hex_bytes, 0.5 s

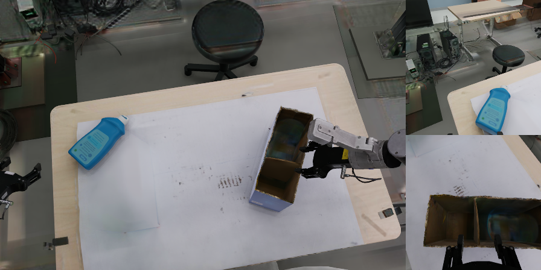R 248 852 261, -59 79 18, 29 -1 96, 49. L -428 824 237, 16 58 80, 98 1 -21, 69. Camera 1057, 0 93 36, 100 0 0

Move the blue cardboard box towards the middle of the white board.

7C9804A128227F68034C0800800800800800800000
